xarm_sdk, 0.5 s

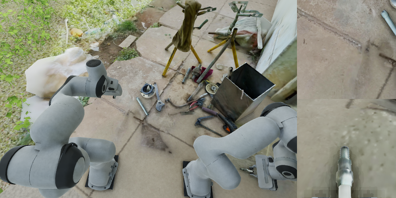R 36 -666 16, 10 61 -78, 99 -16 1, 24. L 333 299 324, 1 -1 -100, 2 -100 1, 78. Camera -196 8 1134, 55 3 -83, 8 -100 1
right.set_servo_cartesian([36.1, -666.2, 16.0, 179.6, -38.4, 81.2])
right.set_gripper_position(267)
left.set_servo_cartesian([333.3, 299.0, 323.6, 179.4, -0.5, 0.9])
left.set_gripper_position(850)

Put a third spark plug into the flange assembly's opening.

right.set_servo_cartesian([35.4, -665.2, 13.2, 180.1, -38.3, 81.5])
right.set_gripper_position(54)
